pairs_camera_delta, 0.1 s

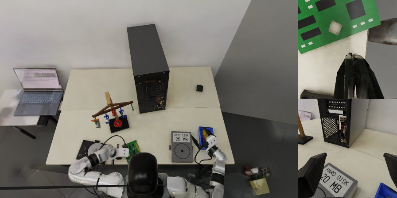R 282 196 1003, -52 -67 53, 85 -48 23, 81. L -172 364 1080, 30 52 80, 3 84 -55, 1. Camera 1147, -3 -53 -85

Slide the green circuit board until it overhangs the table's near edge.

R: position x=+0 y=+0 z=+0 rotation rx=-0.1 ry=+0.0 rz=+0.0 grip=+1 | L: position x=+10 y=-11 z=-2 rotation rx=-0.3 ry=-3.8 rz=-6.1 grip=-1
